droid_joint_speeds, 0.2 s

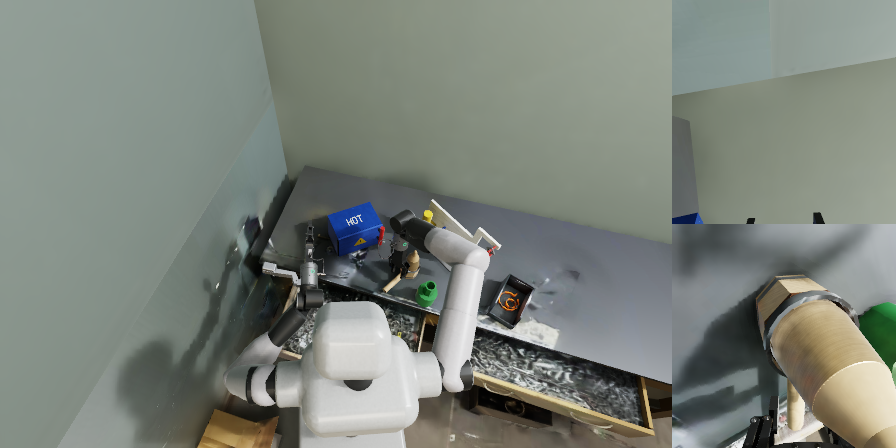R joints 101 23 -139 -61 -142 15 -75, 442 -213 76, -32 2 -95, -77 -59 25, 38. L joints -14 27 41 -120 -90 -41 31, 524 116 301, 100 -4 8, -8 -15 98, 57. Camera -161 42 1340, 56 -2 -83, -6 -100 -2

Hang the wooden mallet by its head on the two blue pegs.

[-0.01, -0.01, 0.00, 0.00, 0.00, 0.00, 0.01, 0.46, 0.00, 0.00, 0.00, 0.00, 0.00, 0.00, 0.00, 0.17]
